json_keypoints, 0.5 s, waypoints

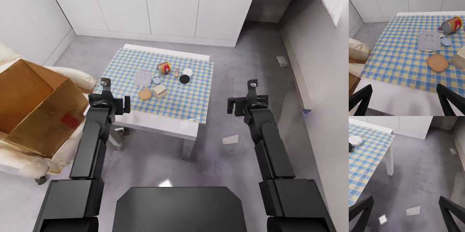R 605 -263 120, 84 -8 -54, 0 -99 14, 99. L 608 269 130, 84 8 -53, 1 -99 -13, 99. Base. Camera 220 25 647, 50 0 -87, 0 -100 0
{"right": {"points": [505.0, -253.5, 185.6, 605.5, -203.7, 112.1, 605.3, -321.9, 128.7]}, "left": {"points": [507.1, 259.8, 193.2, 609.0, 210.3, 121.7, 608.0, 328.1, 137.7]}, "base": [0.0, 0.0, 0.000]}

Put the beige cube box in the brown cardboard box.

{"right": {"points": [505.0, -253.7, 185.5, 605.5, -203.5, 112.2, 605.3, -322.3, 128.7]}, "left": {"points": [507.2, 259.8, 193.4, 609.1, 210.2, 122.1, 608.1, 328.1, 137.9]}, "base": [20.2, 15.1, -0.029]}
